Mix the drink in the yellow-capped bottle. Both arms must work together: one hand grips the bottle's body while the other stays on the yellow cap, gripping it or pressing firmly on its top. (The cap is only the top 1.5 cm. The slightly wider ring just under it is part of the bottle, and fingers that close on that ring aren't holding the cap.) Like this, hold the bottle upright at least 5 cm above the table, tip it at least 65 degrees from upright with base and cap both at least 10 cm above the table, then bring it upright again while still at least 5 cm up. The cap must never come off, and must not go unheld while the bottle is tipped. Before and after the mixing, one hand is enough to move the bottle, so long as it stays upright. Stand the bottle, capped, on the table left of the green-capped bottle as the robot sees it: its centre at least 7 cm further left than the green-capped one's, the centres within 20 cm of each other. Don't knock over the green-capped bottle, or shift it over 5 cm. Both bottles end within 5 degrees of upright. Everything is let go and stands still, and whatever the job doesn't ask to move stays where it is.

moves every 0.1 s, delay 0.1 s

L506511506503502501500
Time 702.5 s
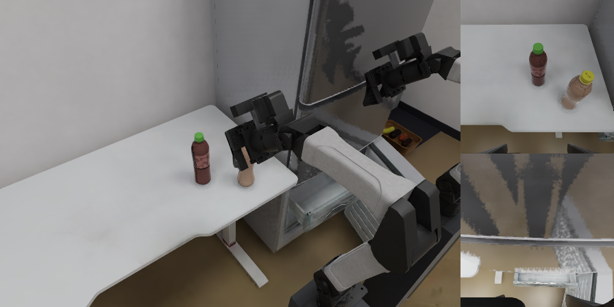C544 R613656476459569560581498558074 L508653404455565561581501559074

L511523511507504502500
L517547514507506502500
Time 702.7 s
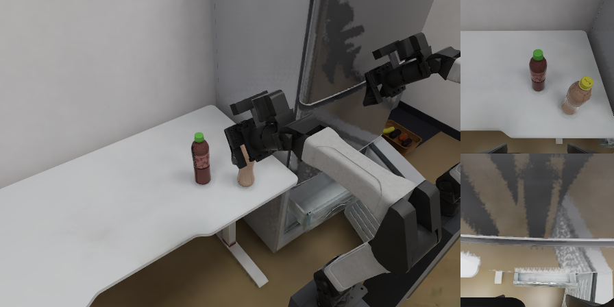C544 R613656476459569560581498558074 L507651407453559565581501558074

L523570516504508500500
L524587519501509498500
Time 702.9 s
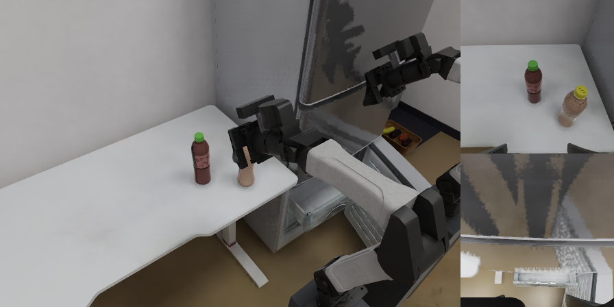C544 R613656476459569560581498558074 L508655411452551571583500556074

L524596519499509497500
L523594519500509498500
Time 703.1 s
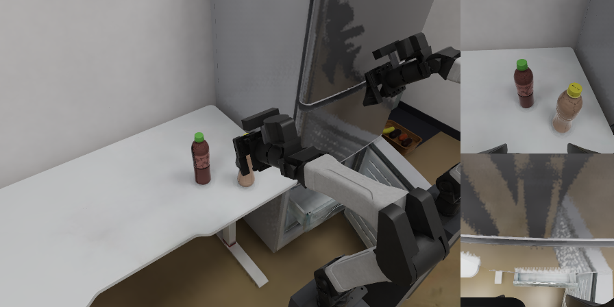C544 R613656476459569560581498558074 L511665416453544577585500552074

L524594517499509498500
L524590515499509499500
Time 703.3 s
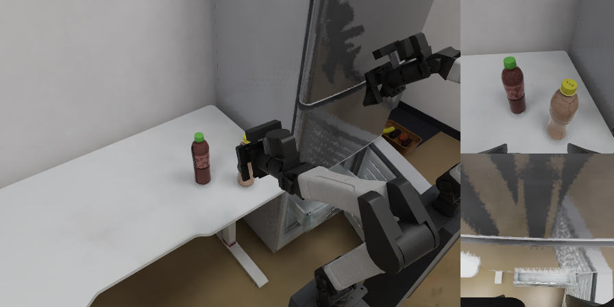C544 R613656476459569560581498558074 L512675422456538581588499548074

L523586516499509500500
L521579514497508500500
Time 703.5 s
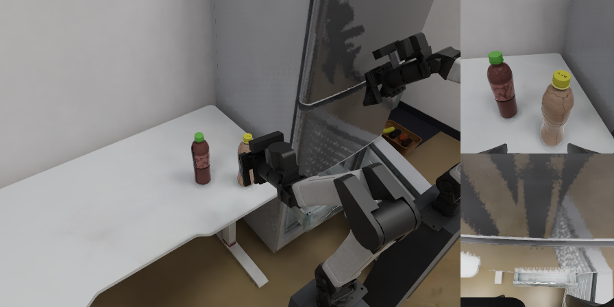C544 R613656476459569560581498558074 L514687429458528586590499544074

L519572512496507500500
L513553512497506500500
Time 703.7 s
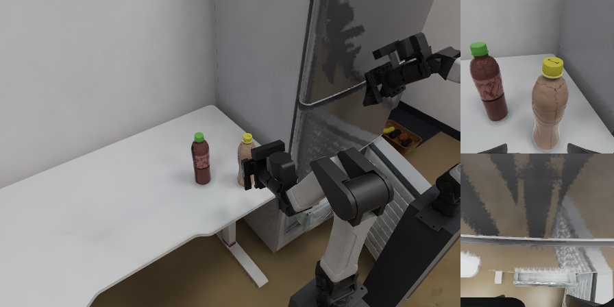C544 R613656476459569560581498558074 L516696434461525588591499541074

L508539513497505501500
L505525504496503500500
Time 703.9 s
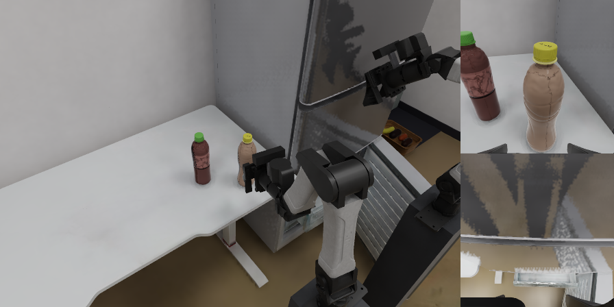C544 R613656476459569560581498558074 L517702435462526589592499539074

L503513499497501500500
L503509496
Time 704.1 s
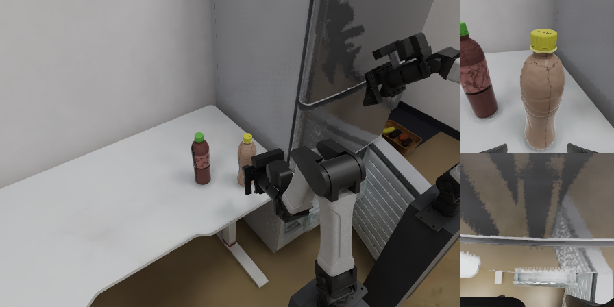C544 R613656476459569560581498558074 L517703436462526589592499539074

L503509496
L503509496
L503509496
L503509496
L503509496
L503509496
L503508496
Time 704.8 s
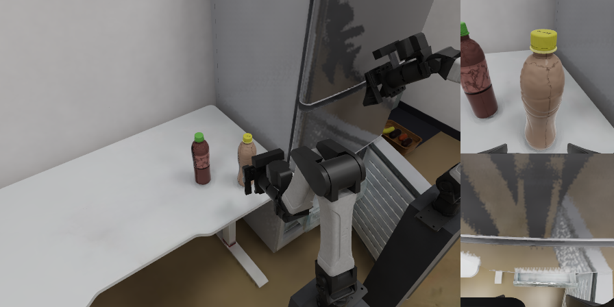C544 R613656476459569560581498558074 L517703436462526589592499539074

L503508496
L503507496
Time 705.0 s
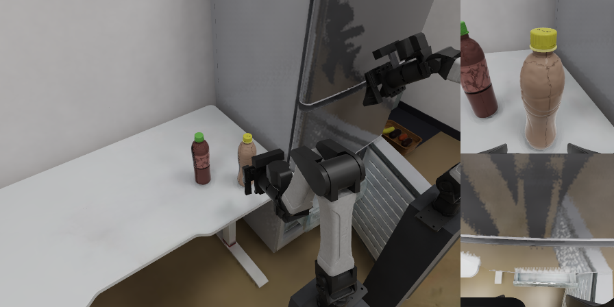C544 R613656476459569560581498558074 L517704436462526589592500539074

L503507496
L503507496
L503507496
L503507496
L503507496
L503506497
L502504498
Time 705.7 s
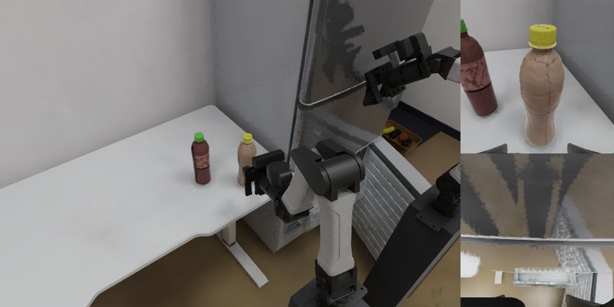C544 R613656476459569560581498558074 L517704436463527589592500539074

L501502499
hold
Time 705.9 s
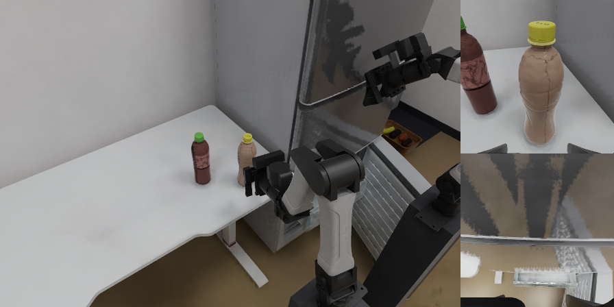C544 R613656476459569560581498558074 L518705435463528589592500539074

hold
L498506512502500501500
L496512525504500502500
L496511523
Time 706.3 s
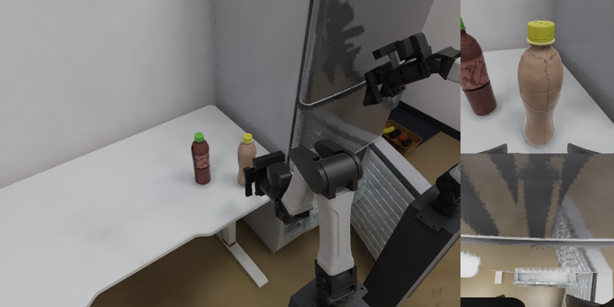C544 R613656476459569560581498558074 L518708437464527589593500538074

L491502528505499502500
L487493530508499503500
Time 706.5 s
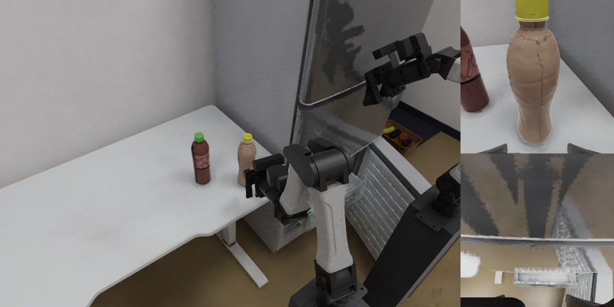C544 R613656476459569560581498558074 L518711439465528589593500537074

L486494532508498503500
L489496525505498502500
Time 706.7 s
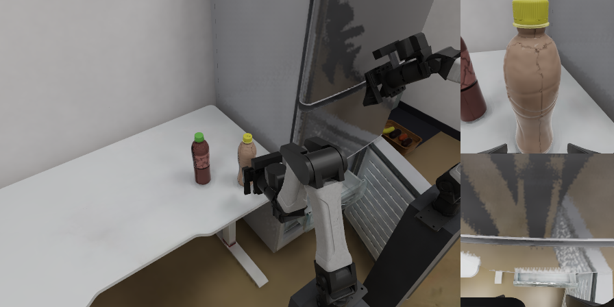C544 R613656476459569560581498558074 L517711444464524590593500537074

L489495521504498501500
L488492520505498502500
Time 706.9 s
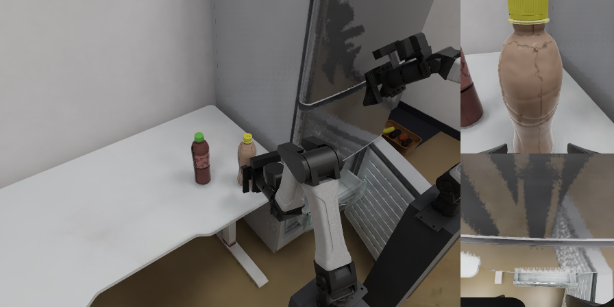C544 R613656476459569560581498558074 L516712447464523591593500537074

L488492518505498502500
L489493516504498501500
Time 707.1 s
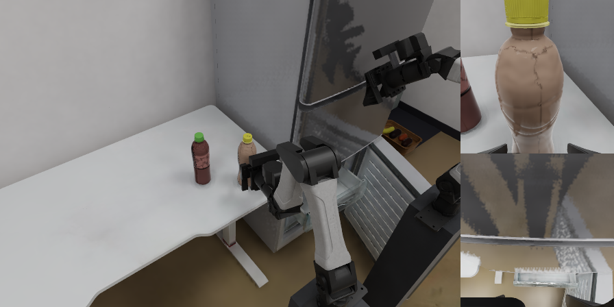C544 R613656476459569560581498558074 L515712449464521591593500536074

L489492515504498501500
L489491515504498501500
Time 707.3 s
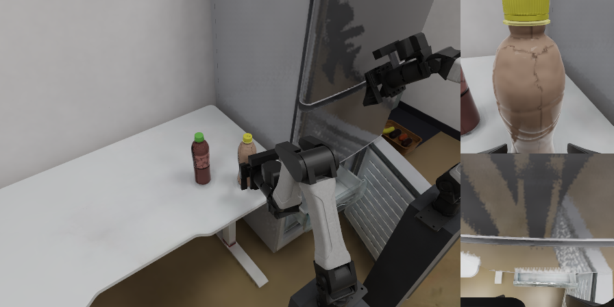C544 R613656476459569560581498558074 L515712450464520591593500536074

L489493515504498501500
L489494512504498501500
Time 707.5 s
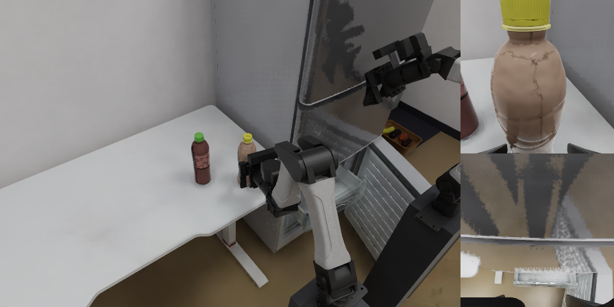C544 R613656476459569560581498558074 L514712452464519591593500536074

L490494510503498501500
L491492508503498501500
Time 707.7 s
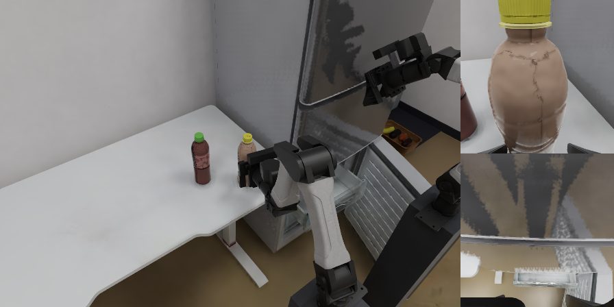C544 R613656476459569560581498558074 L514713453464519591593500536074

L492491508503498501500
L492491507503498501500
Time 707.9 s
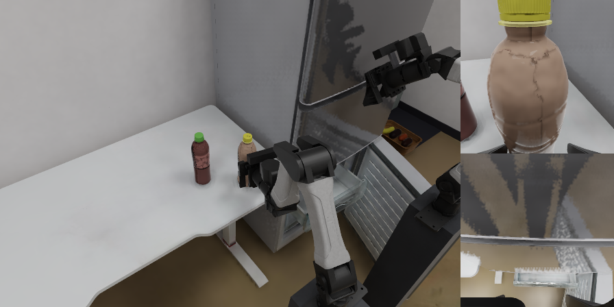C544 R613656476459569560581498558074 L514713453464519591593500536074

L492491507503498501500
L491492507503498501500
L491492507503498501500
L492491507503498501500
L492491507503498501500
L492491507503498501500
L492491507503498501500
L491491507503498501500
L493493505
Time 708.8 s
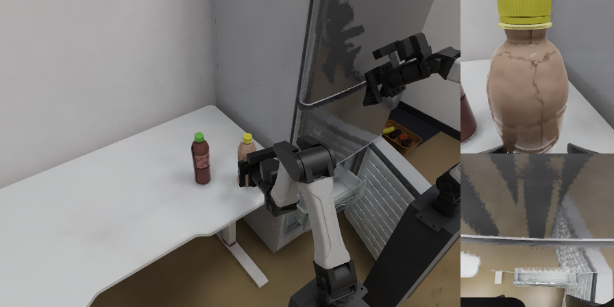C544 R613656476459569560581498558074 L513712454464518592593500536074

L495496503
L496498501
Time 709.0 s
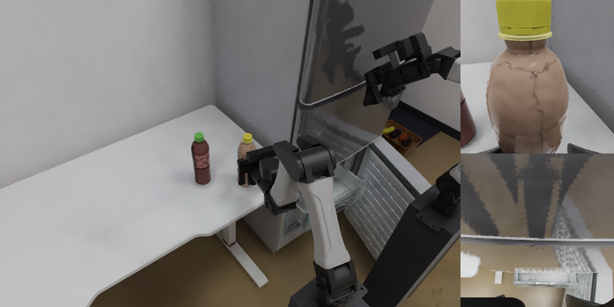C544 R613656476459569560581498558074 L513711455464517592593500536074

L496498501
L496498501
L496498501
L496498501
L497498501
L497498501
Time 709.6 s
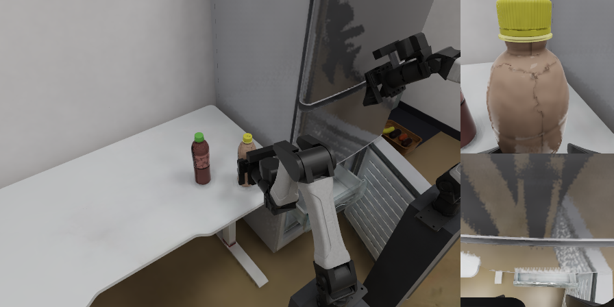C544 R613656476459569560581498558074 L513711455464516592593500537074

L498499500
L498499500
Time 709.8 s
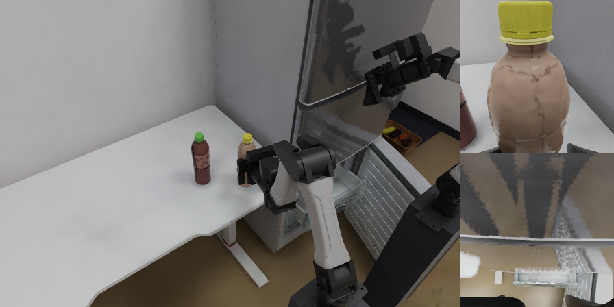C544 R613655476459569560581498558074 L513711455463516592593500537074

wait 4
L499500500500500499460
L499500500500500499460
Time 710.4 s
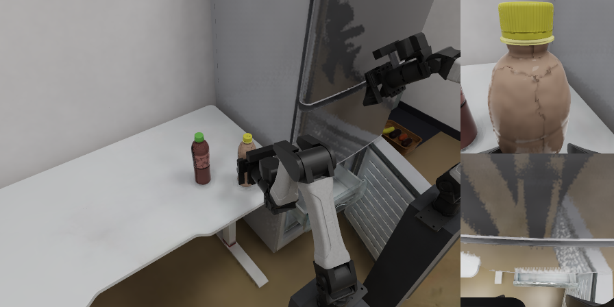C544 R613655476459569560581498558074 L512711455463516591593500538066

L500500500500500499460
L503500501500501499460
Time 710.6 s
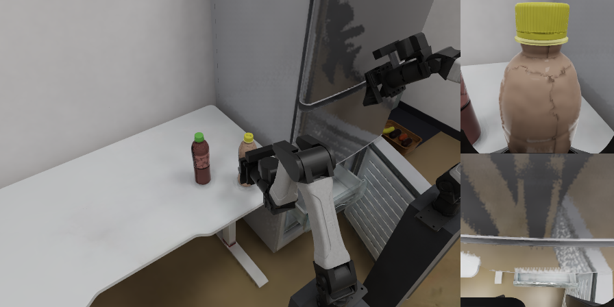C544 R613655476459569560581498558074 L511711455462516591592500539053

L503500501500501499460
L503500501500502499460
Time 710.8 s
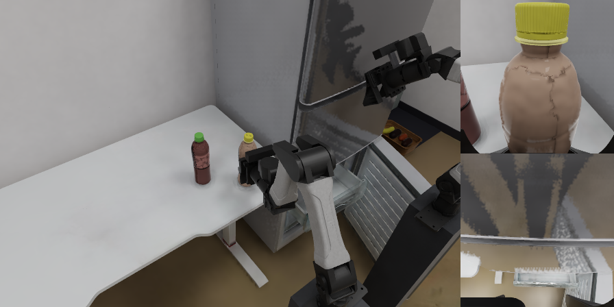C544 R613655476459569560581498558074 L511711455462516591592500539053

L503500501
L503500501
L503500501
L503500501
L503481500500500500490
L504462498500498500490
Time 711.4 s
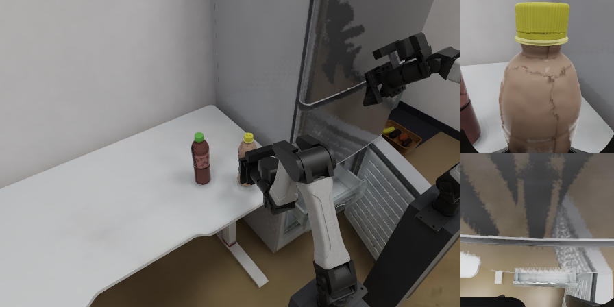C544 R613655476459569560581498558074 L511711455462516591592500539053

R494497495500499500500 L508444490501491500490
R488495490500498501500 L509428484506483502490
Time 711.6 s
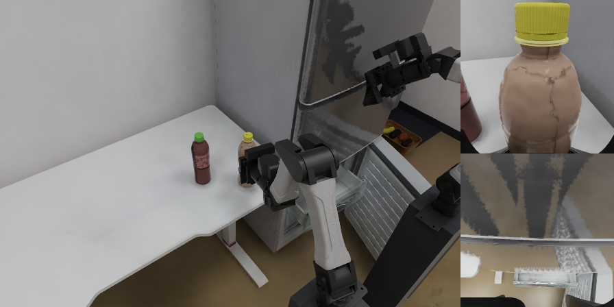C544 R613655476459569560581498558074 L512710453461523589592501540053

R477490481501496502500 L511424482511477505490
R471488475501495502500 L510425481514472506490
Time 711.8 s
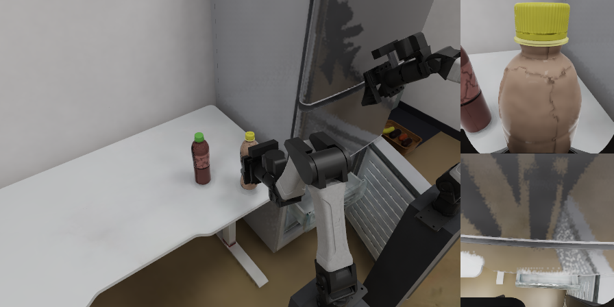C544 R610654474457568559580498560074 L514706449455527585589503546053

R464485470501495502500 L506442476513470505490
R461483469502495502500 L503459470510468504490
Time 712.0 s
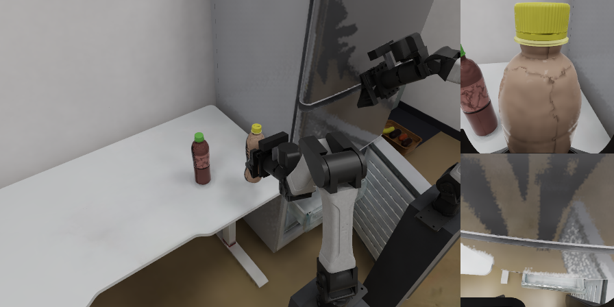C544 R604652469452567557576499565074 L517697448445521581583504556052

R458485470502496502500 L499470471509472503490
R457490472501497501500 L497472474509476502490
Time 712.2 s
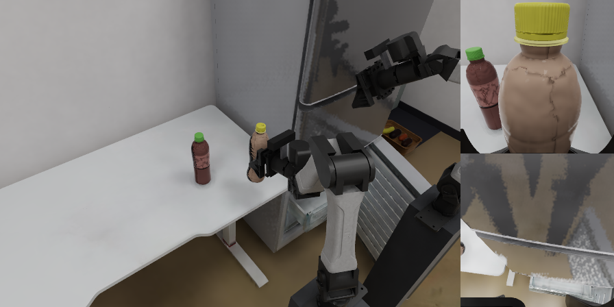C544 R597647463447564556572499569074 L519695445435520573575506566052

R455496474500498500500 L496471482509483502490
R454499475499498499500 L496470489510489501490
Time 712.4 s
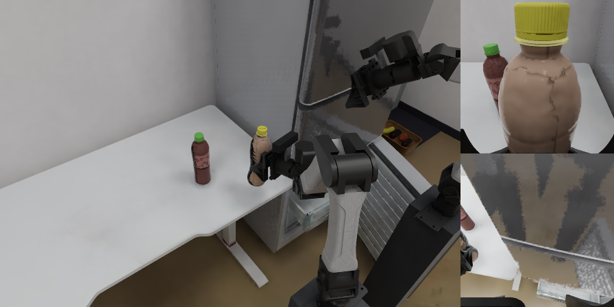C544 R588644457443561554569500573074 L519696442427519566568507573052

R452499476500499499500 L498470494510494501490
R451499477501499499500 L501471497509496501490
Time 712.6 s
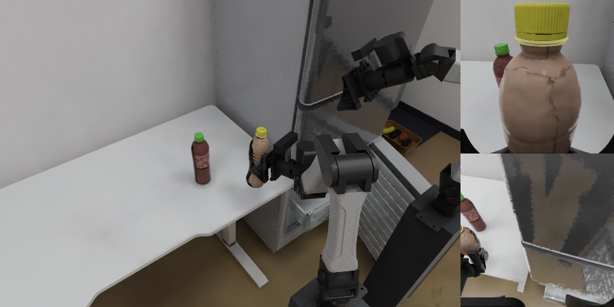C544 R580642452440561552566500575074 L518695440424518562564508576052

R449502479501499499500 L502471498509498501490
R448504481501500499500 L502471499509498500490
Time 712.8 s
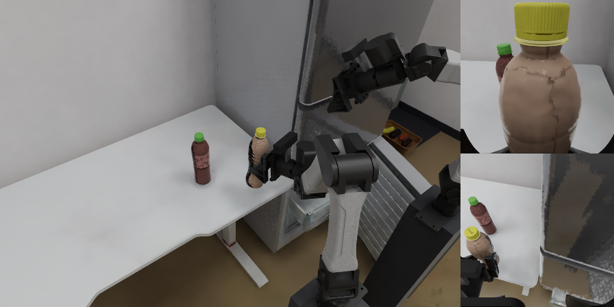C544 R569640446437559550562500578074 L517695440423518561563508577052

R446507484501501499500 L503472499509499500490
R445509485501501499500 L503471499509499500490
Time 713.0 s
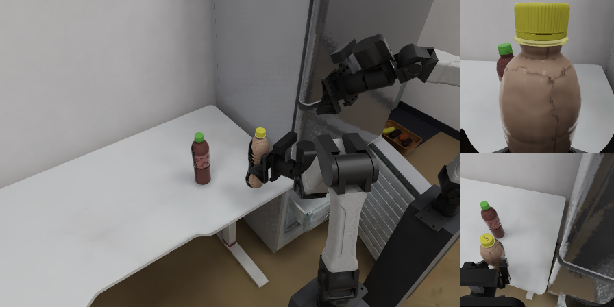C544 R562639443436558550561500579074 L518695439423518561563508577052

R448512489501501499500 L503471500510499501490
R451515491 L503471500509499501490
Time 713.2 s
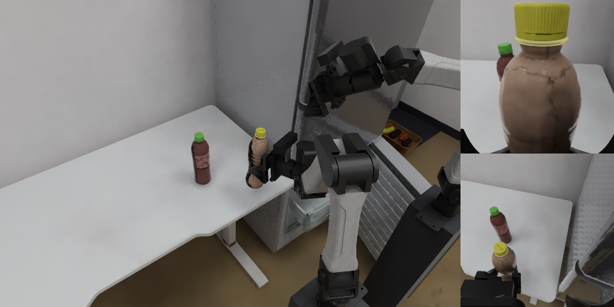C544 R553639440434557549560501580074 L518695439423518561563508577052

R458516495501502498500 L503472500509499501490
R464517497501503498500 L503472500509499501490
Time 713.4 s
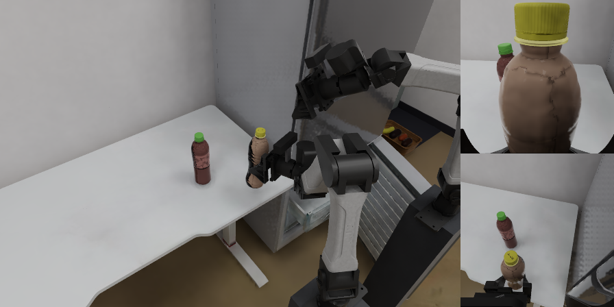C544 R545639439433556549560501580074 L518695439423518561563508577052

R474517499501503497500 L503472500509499501490
R480517500501503497500 L503472500509499501490
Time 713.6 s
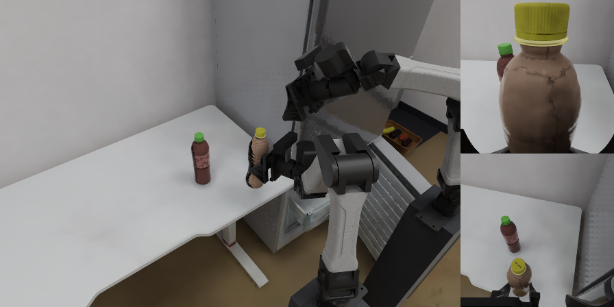C544 R539639438433555550560501580074 L518695439423518561563508577052

R488516500500502496500 L503472500509499501490
R493516500500502496500 L503472500509499501490
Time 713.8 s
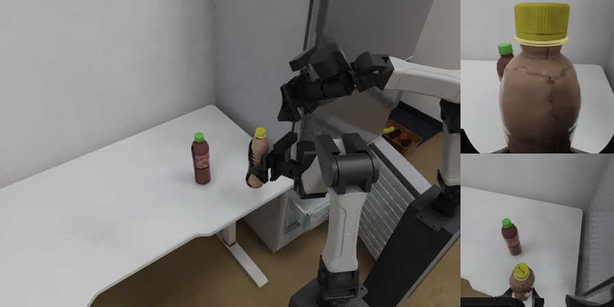C544 R536640438433555551561501579074 L518695439423518561563507577052

R496516500500501496500 L502474500509499500490
R496516500500501496500 L501480500507499500490
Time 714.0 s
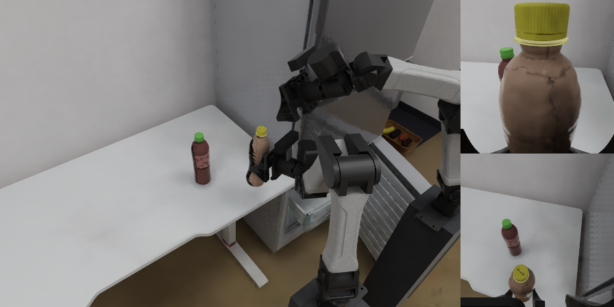C544 R536640438433555551561501579074 L518691439422514561563504578052

R496516500500501496500 L500490500503499500490
R496516500500501496500 L501498499
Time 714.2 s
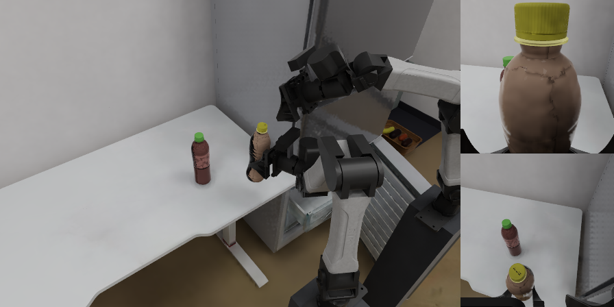C544 R536640438433555551561501579074 L518689440422513561562503578052

R496516500500501496500
R496516500500501496500
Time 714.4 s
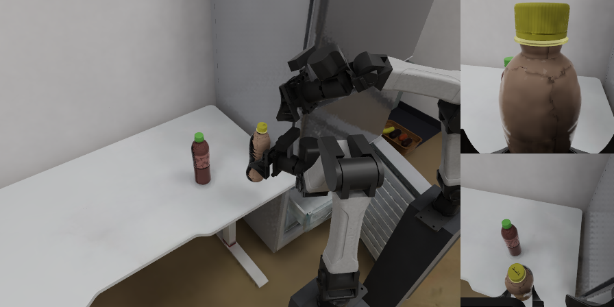C544 R536640438434555551561501579074 L518688439422513561562503579052

R496516500500501496500
R496515500500501496500
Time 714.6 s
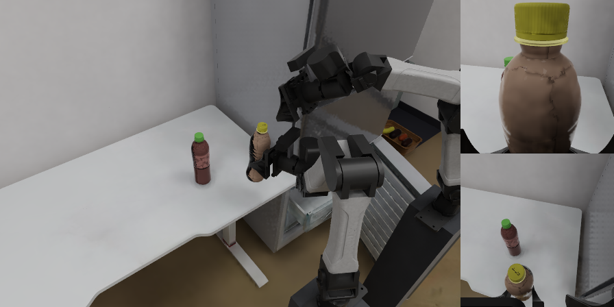C544 R536640438434555551562500579074 L518688439422513561562503579052

R498510500
R500504500
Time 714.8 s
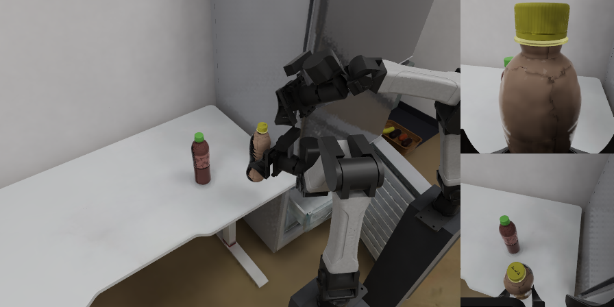C544 R535643438436557551562499579074 L518688439422513561562502579052

hold
hold
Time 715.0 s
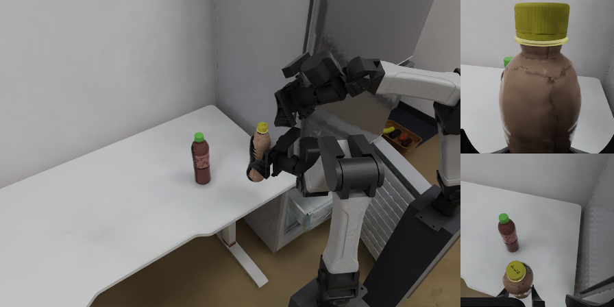C544 R535644438436557552562498578074 L518688439422513561562502579052

hold
hold
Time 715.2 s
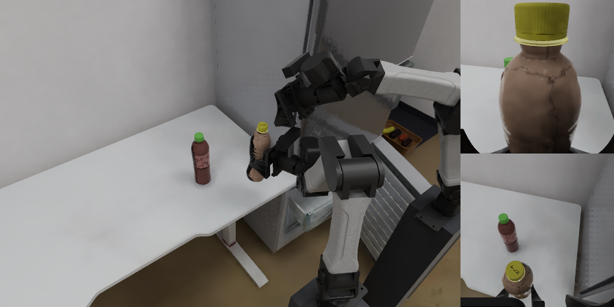C544 R535644438436557552562498578074 L518688439422513561562502579052

hold
R487506500
R477512501
R472517502
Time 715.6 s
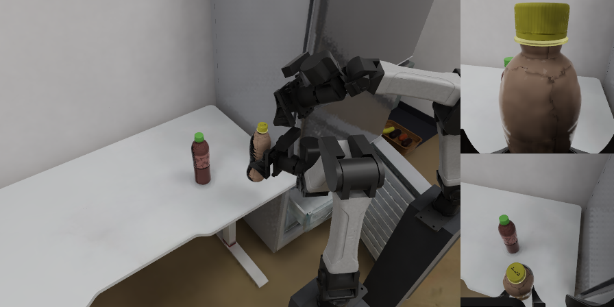C544 R532644438435556552562499578074 L518688439422513561562502579052

R477520502
R480515502
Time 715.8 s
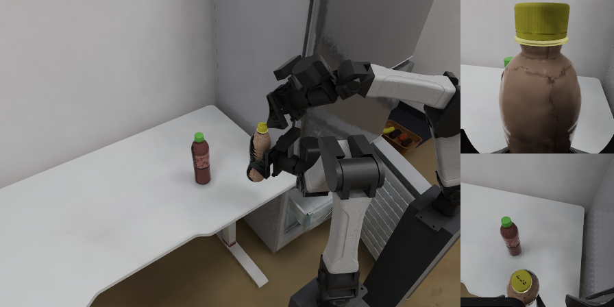C544 R529647438436557552562498578074 L518688439422513561562502579052

R483508501
R484505501
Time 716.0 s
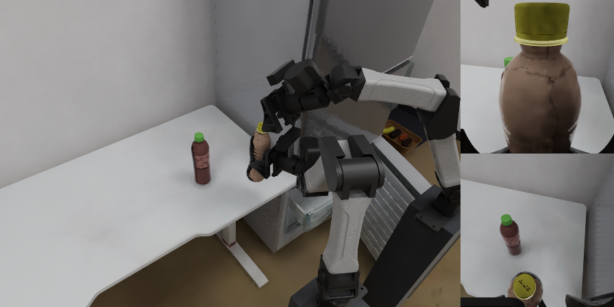C544 R526650439437558552562498578074 L518688439422513561562502579052

R487506501
R489508501
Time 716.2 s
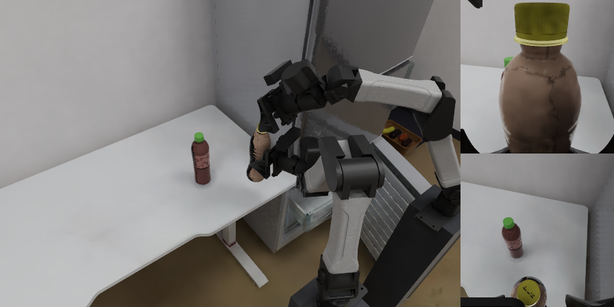C544 R523650439436557552562499578074 L518688439422513561562502579052

R490509501
R490509501
